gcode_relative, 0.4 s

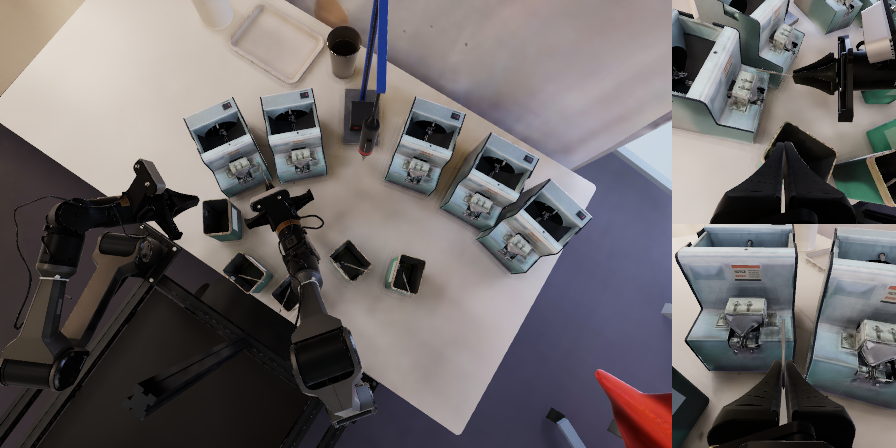R 293 119 103, 45 76 -48, 86 -52 -1, 2. L 166 219 189, 60 -39 -70, -37 -91 18, 0. Camera 171 -138 989, 15 9 -98, 55 -84 1

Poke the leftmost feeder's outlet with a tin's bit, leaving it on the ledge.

T1 G91 G1 X6.5 Y13.3 Z-5.8 A1.9 B-1.2 C-0.1 S0.0
